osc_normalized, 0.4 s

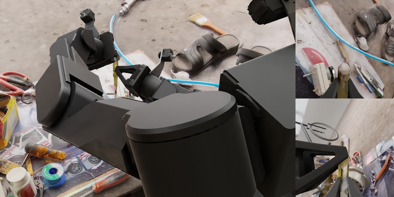R 605 -6 149, 94 34 -2, 16 -48 -86, 8. L 643 -10 165, 28 -69 -67, -52 -70 49, 11. Camera -296 421 945, 65 -37 -67, -49 -87 0

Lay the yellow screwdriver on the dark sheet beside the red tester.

[0.001, -0.003, -0.002, 0.000, 0.001, 0.000, 0.89, 0.007, 0.005, 0.011, 0.000, 0.000, 0.000, 0.86]
